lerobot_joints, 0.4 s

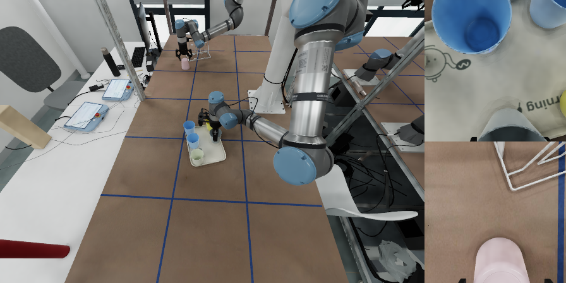R joints 62 -56 63 -73 127 126, 693 -468 71, -1 0 -100, -100 1 1, 87. L joints -39 -92 -109 -109 -116 -60, 384 411 69, 0 0 -100, -2 -100 0, 76. Camera 377 1052 914, 3 -58 -82, -100 -4 -1
{"right_j1.pos": 62.3, "right_j2.pos": -56.0, "right_j3.pos": 63.1, "right_j4.pos": -73.4, "right_j5.pos": 127.4, "right_j6.pos": 125.7, "right_grip.pos": 100, "left_j1.pos": -39.0, "left_j2.pos": -91.8, "left_j3.pos": -108.9, "left_j4.pos": -109.0, "left_j5.pos": -115.8, "left_j6.pos": -60.1, "left_grip.pos": 86}

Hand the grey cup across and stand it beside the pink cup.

{"right_j1.pos": 63.5, "right_j2.pos": -61.6, "right_j3.pos": 81.3, "right_j4.pos": -75.5, "right_j5.pos": 130.6, "right_j6.pos": 124.2, "right_grip.pos": 100, "left_j1.pos": -41.6, "left_j2.pos": -87.6, "left_j3.pos": -117.7, "left_j4.pos": -116.8, "left_j5.pos": -115.7, "left_j6.pos": -57.9, "left_grip.pos": 42}
